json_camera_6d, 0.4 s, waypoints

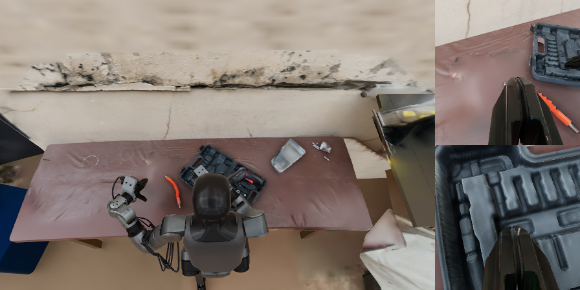R -84 177 1192, -44 -3 90, 75 -56 36, 0. L -311 154 1014, 43 -50 75, 89 40 -24, 0. Camera 1139, 2 -52 -86
{"right": {"position": [-0.084, 0.177, 1.192], "rotation": [-0.490, -0.829, -0.269, 0.750, -0.558, 0.356], "gripper": 0.000}, "left": {"position": [-0.311, 0.154, 1.014], "rotation": [0.176, -0.770, -0.613, 0.885, 0.396, -0.244], "gripper": 0.000}}

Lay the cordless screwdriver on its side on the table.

{"right": {"position": [-0.067, 0.154, 1.145], "rotation": [-0.534, -0.800, -0.273, 0.717, -0.600, 0.354], "gripper": 0.040}, "left": {"position": [-0.311, 0.154, 1.014], "rotation": [0.175, -0.770, -0.613, 0.885, 0.396, -0.245], "gripper": 0.000}}
